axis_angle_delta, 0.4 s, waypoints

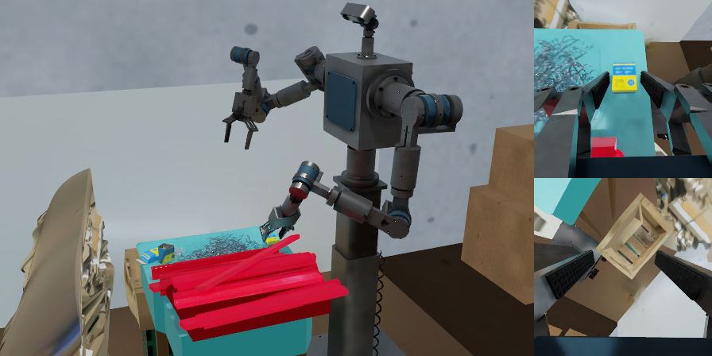R 339 -409 223, 23 3 -97, 59 -80 11, 93. L 350 40 31, -2 -68 -73, -100 0 3, 53. Camera 982 1739 908, -32 -88 -34, -94 34 0

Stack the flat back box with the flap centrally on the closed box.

left position: 12.6 2.6 9.8; rotation: 0.09 0.14 0.99 26.3; gripper: 6.0
